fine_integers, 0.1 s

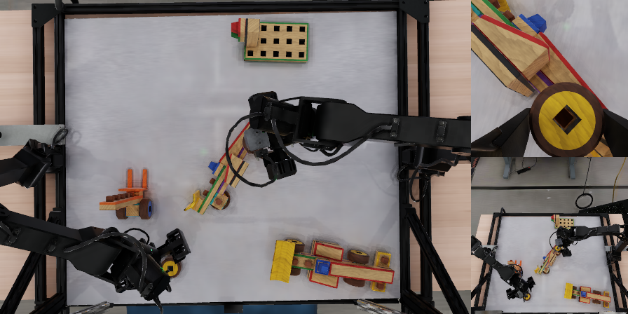R 38 -55 99, -13 48 -87, 97 25 -1, 51. L -256 163 42, -43 -26 -86, 49 -87 1, 72. Camera 0 -11 858, 0 0 -100, -1 -100 0
3768,-5506,9868,-16559,-21230,-4336,5135,-25607,16300,4233,28069,7376,-7518,7198

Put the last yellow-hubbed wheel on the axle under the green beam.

3768,-5504,9823,-16558,-21229,-4339,1040,-25920,16186,3586,28056,7477,-7513,7124
